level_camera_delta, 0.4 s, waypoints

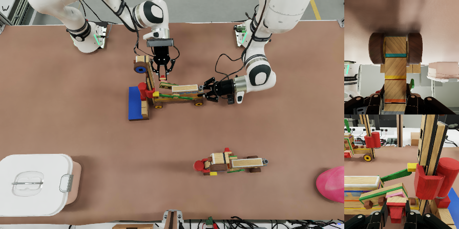R -64 782 490, 4 49 -87, -100 -3 -6, 31. L 125 836 436, -96 26 -5, 5 -1 -100, 32. Camera 933, -2 94 35, 100 2 0

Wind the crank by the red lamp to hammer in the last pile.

R488501500501499500469 L490502500501500500468
